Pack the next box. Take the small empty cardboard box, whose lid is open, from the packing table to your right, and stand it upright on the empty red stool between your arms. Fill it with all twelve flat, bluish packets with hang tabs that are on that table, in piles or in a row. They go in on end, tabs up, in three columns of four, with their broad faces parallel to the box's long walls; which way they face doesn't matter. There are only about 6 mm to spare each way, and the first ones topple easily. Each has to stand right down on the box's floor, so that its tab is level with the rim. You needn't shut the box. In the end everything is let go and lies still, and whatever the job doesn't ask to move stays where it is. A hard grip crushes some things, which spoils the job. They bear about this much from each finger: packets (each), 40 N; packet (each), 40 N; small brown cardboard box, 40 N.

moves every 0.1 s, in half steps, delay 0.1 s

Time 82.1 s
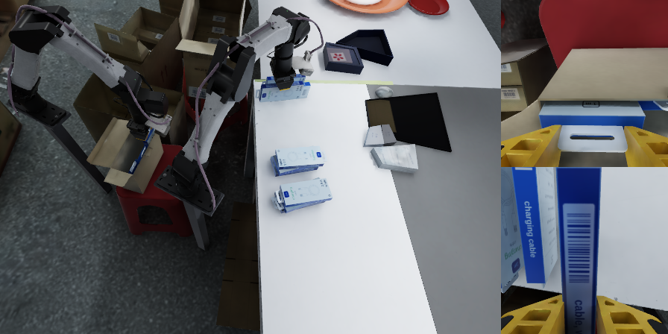C561 R537683436512599502521500402018 L420731411499600501473501404040

R352478456501524543500 L499516496
R349494451499528552500 L499506496
R345502449500532559500 L499502496
R342502449501534564500 L499502496
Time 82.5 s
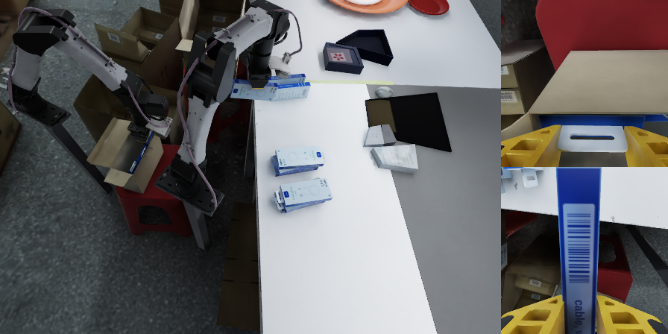C561 R513676426491600502512503401018 L420734411499600501473501404040

R338502450501534567500 L500500497
R338500450501534569500 L500500497
R352500459501530564500 L500500497500498500514
R370496470502528558500 L500500497500498500506
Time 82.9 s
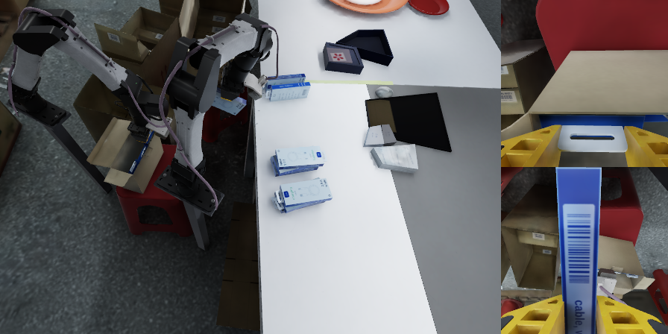C561 R488677414461592504495502400018 L420734411499600501474501404042

R404496484501522545500 L501486499
R434496496503518536500 L501472499
R462500505502512523500 L500432500494490497500
R478502509502506514500 L503390500491480490500
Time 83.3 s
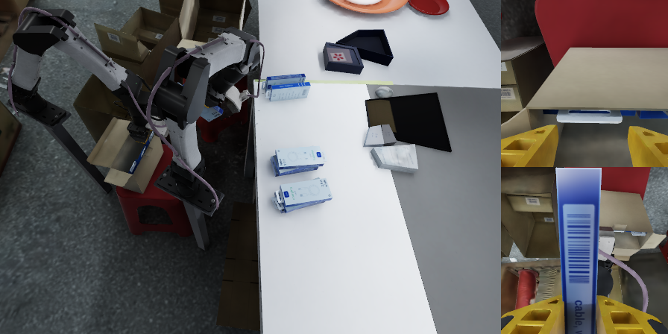C561 R474676409444582509484500401018 L418733411496600502475501403047

R488502511501504510500 L504340502479456474504
R492504510501502507500 L497312508469434466500
R492504510 L477308513463418469506
R494504508 L468316510459414473500
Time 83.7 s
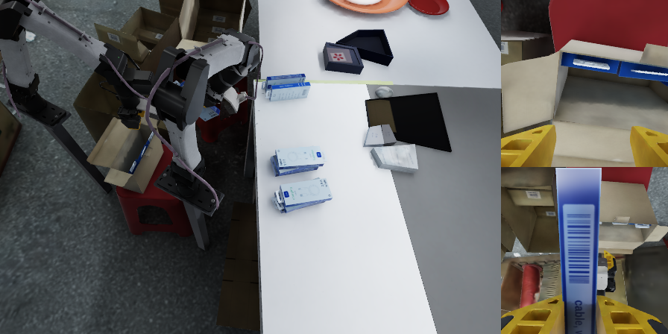C561 R472676409441580511482500402018 L416715412504600495491495400049

R495504507 L474324504456408472506
R498506504 L486326505452404471505
R498506504 L533344500449398471507
R499506501 L577358495446394471500
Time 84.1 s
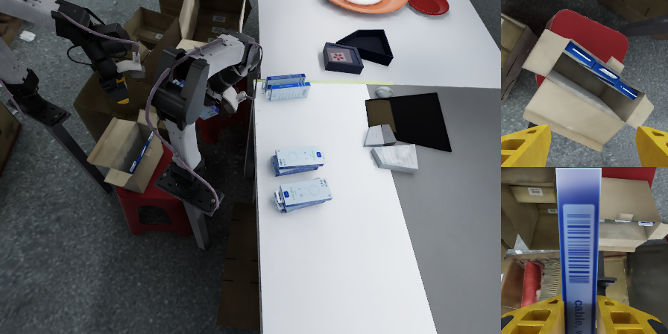C561 R472676410440579512482502402018 L412684416528594482539472413058

R500506500 L629382490448396469505
R500506500 L653400490449400471500
R500504500 L646428491453410481505
L629446490458420487500
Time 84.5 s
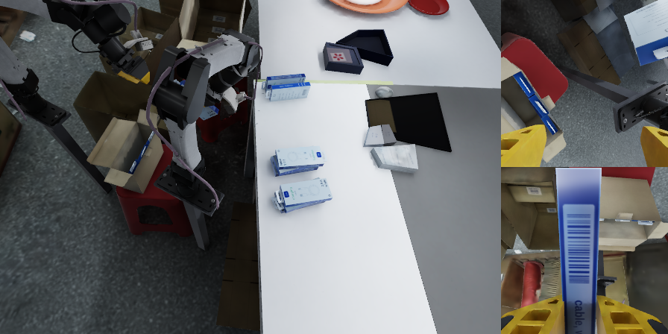C561 R472676410440579512482501402018 L433667415554582481567445451064

L595450497469438487500
L569452502479452486500
L538458503489470491500
L523464501495482491500
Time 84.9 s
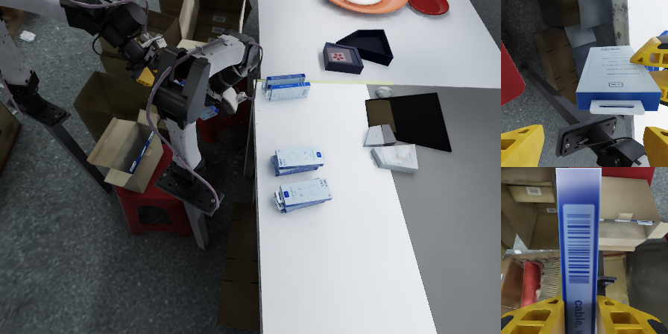C561 R472676410440579512482500402018 L446665414561578485575437480067

L514470501499492493500
L511472498502496493500
L511472498503498492500
L511472498503500492500
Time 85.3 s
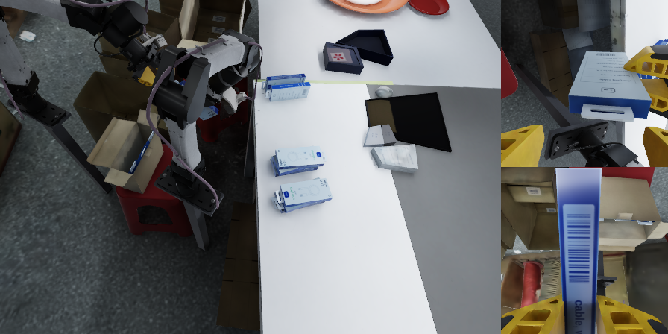C561 R471676410440579512482500402018 L448664415562577488576437488067

L509476498502500493500
L506482500
L503490500
L500494500
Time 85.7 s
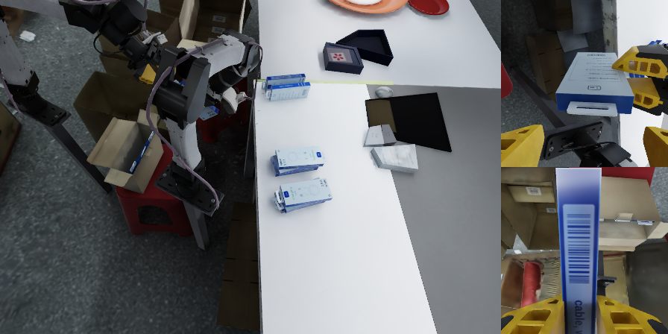C561 R471676410440579512482500402018 L449661415564576488575435488067

L499496499
L500496500
L500496500
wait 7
L503504497500500497500
L506510495499502493500
L513528491497502494500
L510552488497502500500
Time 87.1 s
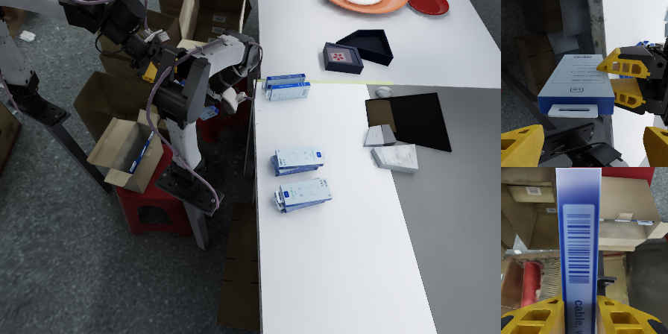C561 R471676410440579512482500402018 L453659414569571488570430488067

L508558488497502506500
L503562489498502510500
L499562493499502514500
L493560495498502515500
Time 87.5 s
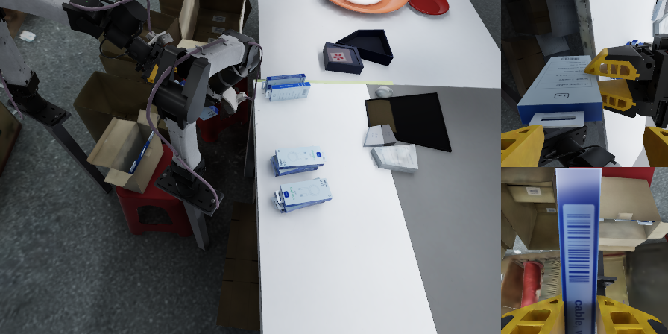C561 R471676410440579512482500402018 L456660413573567488566426487067

L490554495499502514500
L490552495498500513500
L490550495498500513500
L490550495498502513500
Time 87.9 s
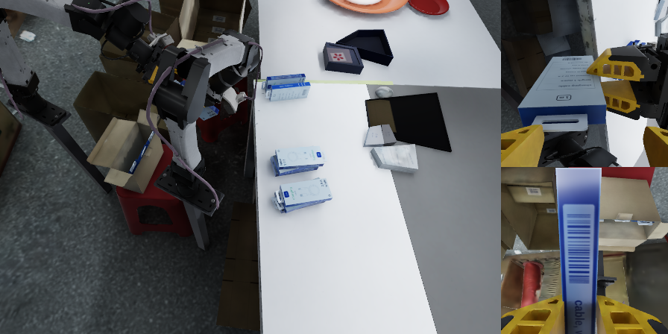C561 R472677410440579512482501402018 L456661413572568488567427487067

L490544495498502513495
R499496501 L493536495499500511495
R497494503 L496526498500500508490
R494492505 L494520500500500506490
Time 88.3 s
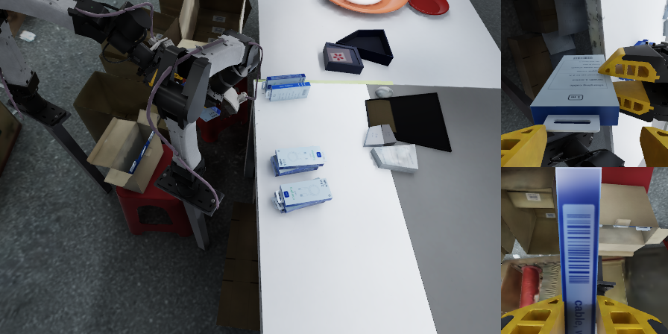C561 R473678410442581510483500402018 L455664413570570488569429487061

R494490505503502506500 L496514498500500506490
R491490505504502507500 L497510500500500503490
R493490507504502507500 L500504500500500500490
R493490507504502507500 L503502500500500500490
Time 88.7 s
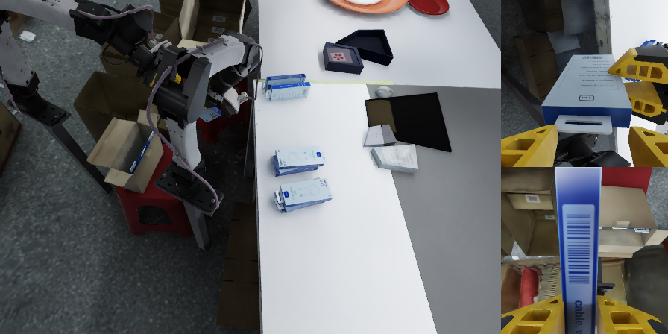C561 R473678410442581510483499402018 L454667413568572488571431487045

R491490505504502507500 L504498499499500499490
R490490507504500507500 L504496499499500499493
R490490507504500507500 L506494497
R490490507504500507500 L506494497
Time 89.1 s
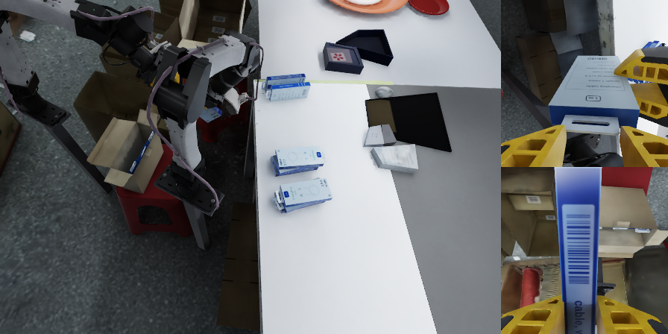C561 R473678410443581510482499402018 L454667413568573488572431487035

R490490507504500504500 L506494497
R490490507504500504500 L506492497
R490490507504500504500 L506492497
R490490507504500504500 L506492497
R490490507504500504500 L506492497
R491490505504500504500 L506492497
R491490505504500504500 L506492497
R490490507504500504500 L506494497
R490490507504500504500 L506494497
R491490505504500504500 L506492497
R491490505504500504500 L506492497
R491490505504500504500 L506492497
R490490507504500504500 L506494497
R490490507504500504500 L506492497
R491490505504500504500 L506492497
R491490505504500504500 L501488499
R491490505504500504500 L497484500
R490490507504500504500 L497484500500502497540
R491490505504500504500 L499484499499502496540
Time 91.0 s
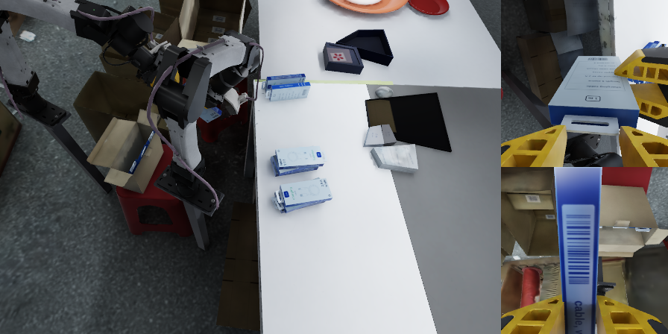C561 R473678410442581510482499402018 L454668413567573488572432488035

R501496504 L499484499499502496529
R510502499500500494500 L499484499499502496510
R519510494498498486500 L500482500499502496505
R526518487494496478500 L500476500
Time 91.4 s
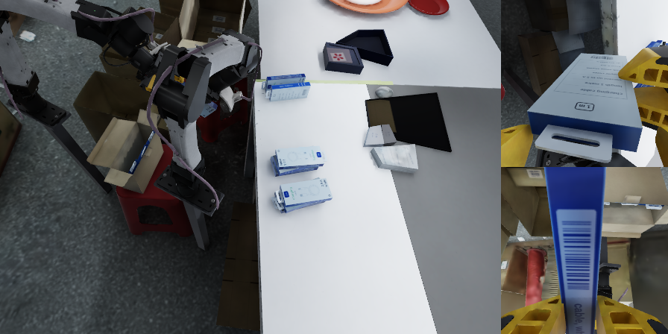C561 R468674412433573515480502402017 L454669413567574488572432488083

R528520486493496477500 L501478501
R528520486492496480500 L501478501
R526518487492496480500 L500478503
R522516488494496481500 L500478503
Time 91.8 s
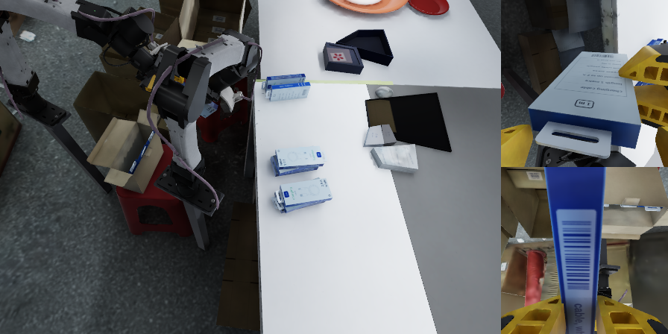C561 R469675412434574514481501402017 L453669413567573487572432488083

R517514489495496486500 L501478504
R513510491496498490500 L500480503
R507508493497498494500 L501478501
R504504496 L501482501
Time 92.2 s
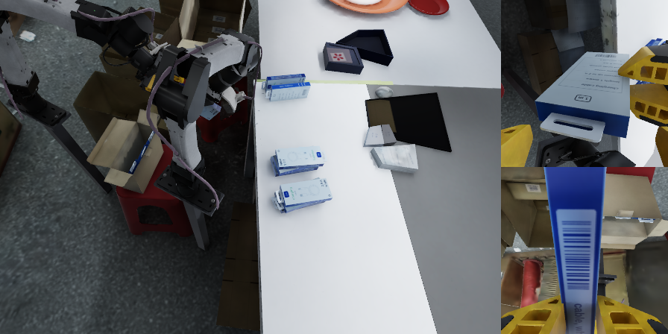C561 R471676410439578511482500402017 L453668413567573487572432488083

L501486501
L503492500
L503494500
L503494500
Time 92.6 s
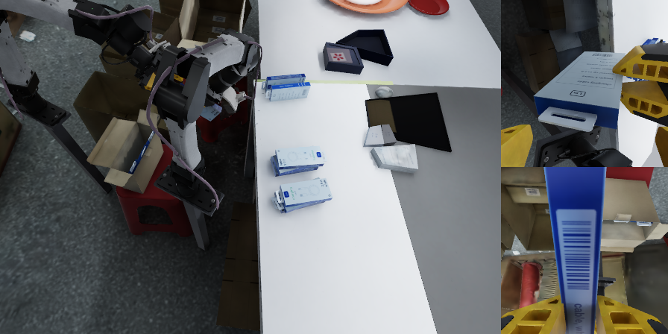C561 R471676410440579511483500402017 L453667413568572487571431487083

L503496500
hold
hold
hold
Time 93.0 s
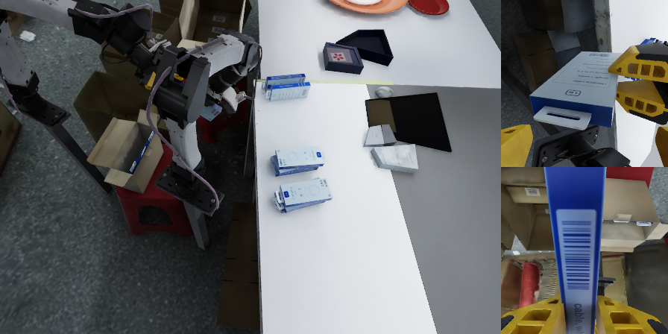C561 R471676410440579511483500402017 L454666413568572487571430487083

hold
L496496501
L490492504
L484482506501498499500
R500502500498502504500 L477472507
R501504501498502507500 L478474509501498499500
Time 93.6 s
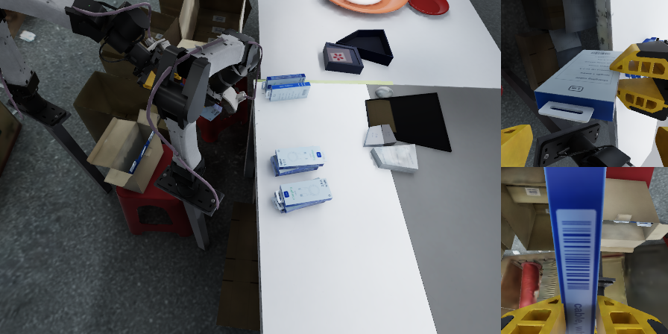C561 R472676410440579511483500401017 L452665413568572487571431487083

R504506502498504510500 L481484509
R504508502498502515500 L490498509
R504512502496502520500 L497504508
R500514500497500524500 L498506510
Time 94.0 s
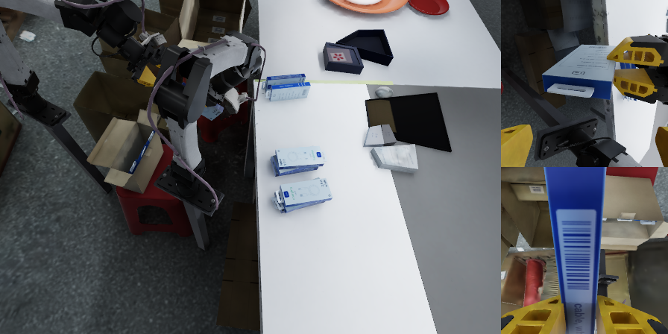C561 R473677410438577513481501402017 L450660413569571487570430487083

R499510501499500525500 L498506510
R493506501502500526500 L498506510
R491504502503498524500 L498506510
R489500502503498521500 L498504507
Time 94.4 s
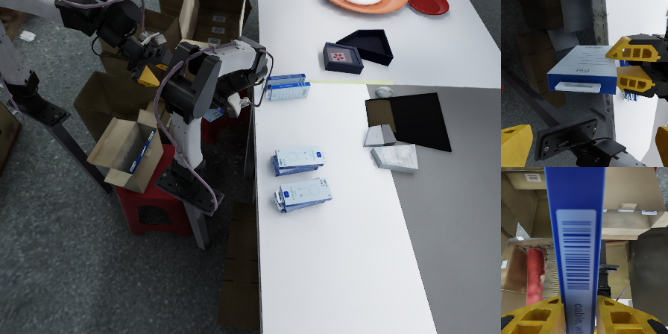C561 R474678411430570514480500402017 L450660413569572487570430487083

R487500501502498520500 L498506504
R487496501502496517500 L499504501
R486494499504496516500 L499504501
R490498501501498513500 L497504500
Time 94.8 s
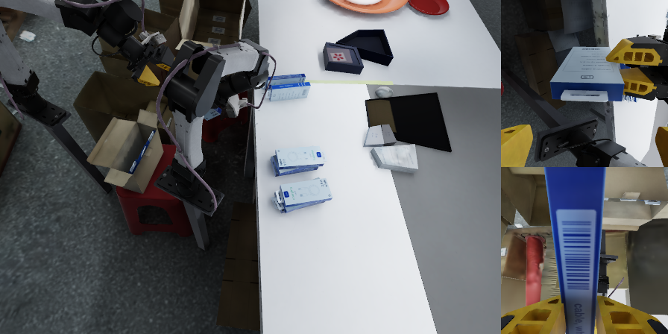C561 R473677411426565515482502402017 L450660414569572487570430487083

R493500501500500508500 L497504500
R494504500497500508500 L497504500
R496504498495500507500 L499504499
R496504498494500508500 L497504500
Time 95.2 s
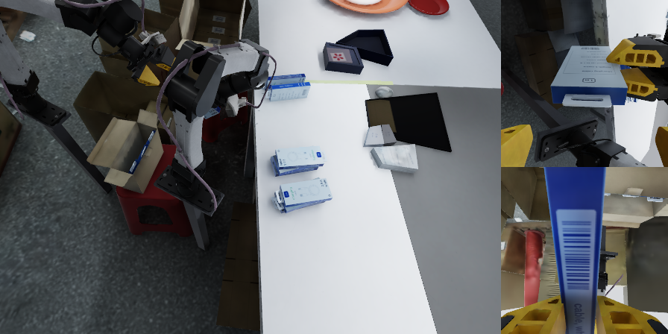C561 R472676411424563516483505402017 L450660414569572487570430487083

R496504498494500508500 L497504500
R497504500496500504500 L497504500
L499504499
L499506499
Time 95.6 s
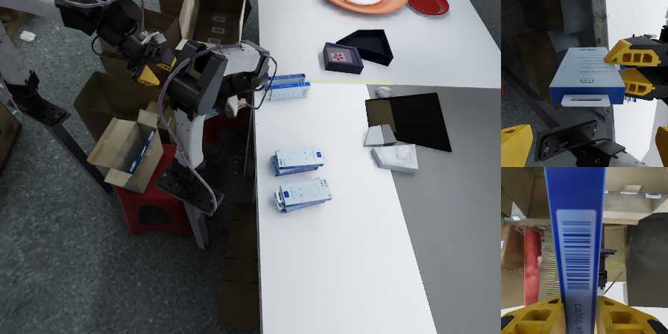C561 R472677411423562515483502402017 L449660414569571487570430487083

L497506500
L499506499
hold
hold
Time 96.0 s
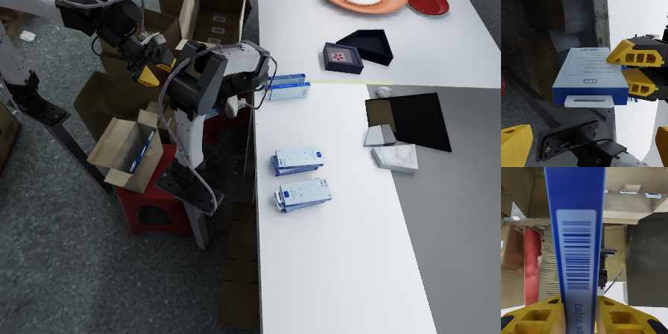C561 R472677411423562515483502402017 L449661414568572487571431487083

hold
L508522500500498506500
L516542499501498510500
L527548497501498507500
L538552498503496506500
L538538498503496500500
L533524500
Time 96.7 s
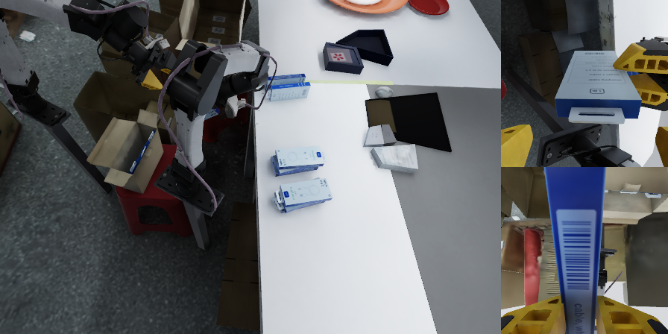C561 R472677411423562515483502402017 L452665414567573488572432487083

L524514497
L520514498
L519512497
L519510497
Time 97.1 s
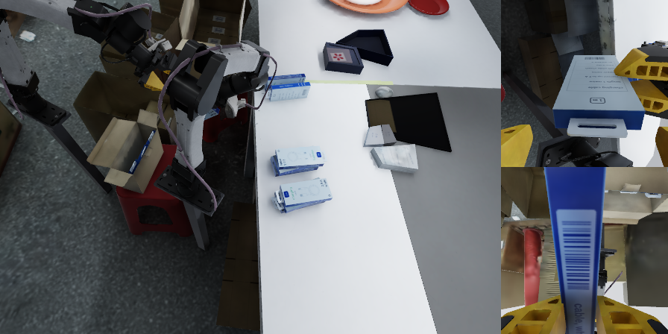C561 R472677411423562515483502402017 L453666414567573489572432487083

L520510495
L520510495
L517506495499498499495
L512496495500500497495
L509490498500500497490
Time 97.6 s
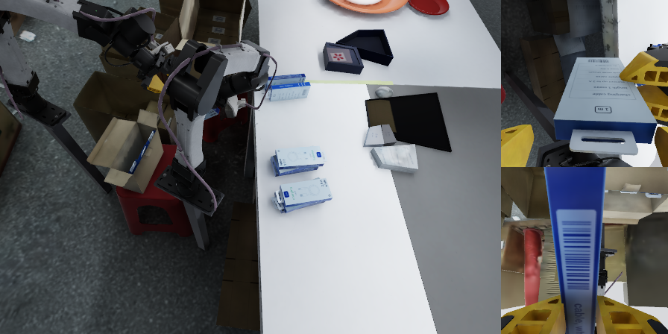C561 R472677411423562515482502402017 L454669414567574490573433488080

L504494499500500497490
L501500499500500500490
L499504499500500500490
L497504500500500500490
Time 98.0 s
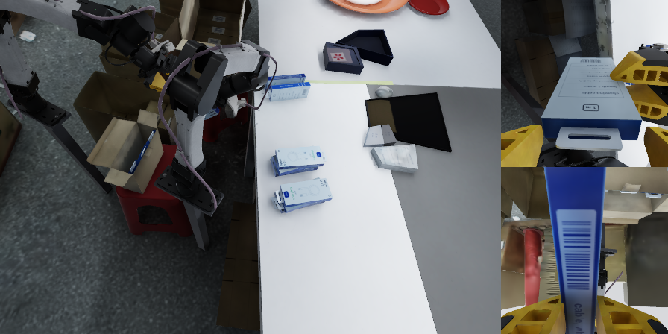C561 R472676411423562515482502402017 L455667414568573490572431488068

L497504500500500500490
L497506500500500503490
L496506501500500503490
L496506501500500503490
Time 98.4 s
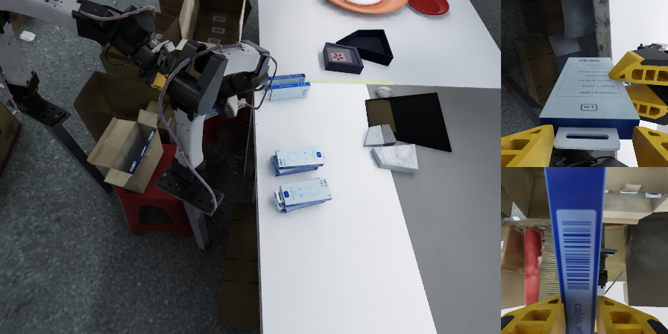C561 R472676411423562515482502402017 L456667414568572490571431488051

L497506500500500503490
L497504500500502500490
L500502500500502500492
L500502500500502500493
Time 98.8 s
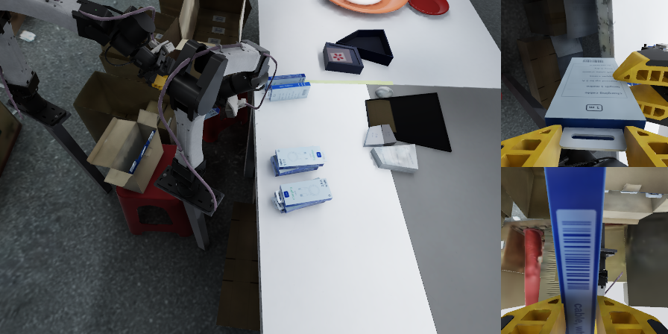C561 R472676411423562515482502402017 L455668414568573490572432488041

L500502500499502499495
L500502500500502500495
L500502500500500500505
hold
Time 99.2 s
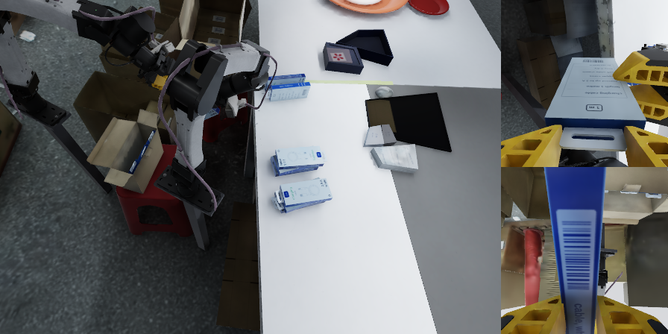C561 R472676411423562515482502402017 L455668414568573490572432488040

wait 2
R499502499499500501540
R499502499499500501540
R500502500501500501523 L497504500
L497504500
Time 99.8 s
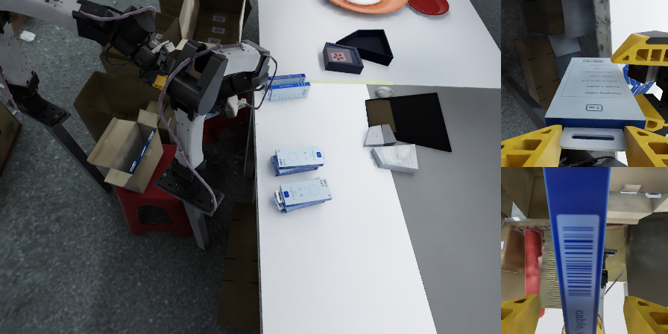C561 R472677411423562515482502402056 L456667414568572490571431488040

L497504500
L497504500
L497504500
L497504500
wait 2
R507494496503500497500 L490502495503508503500
R517488495506500495500 L483504491507516505500
